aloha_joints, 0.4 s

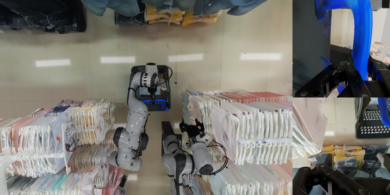R joints -5 -62 -6 -161 0 126 -11, 350 -252 995, 47 2 -88, -1 100 2, 87. L joints -16 42 0 -82 -17 68 -114, 433 -7 771, -85 -5 -52, -51 -12 85, 25. Camera 624 6 1901, -14 4 -99, 0 -100 -4
[-0.271, 0.730, -0.007, -1.426, -0.299, 1.182, -1.991, 0.29, -0.091, -1.086, -0.106, -2.808, -0.005, 2.206, -0.200, 0.99]

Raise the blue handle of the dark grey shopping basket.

[-0.343, 0.368, 0.002, -1.846, -0.267, 1.450, -2.000, 0.00, -0.091, -1.086, -0.106, -2.808, -0.005, 2.206, -0.200, 1.00]
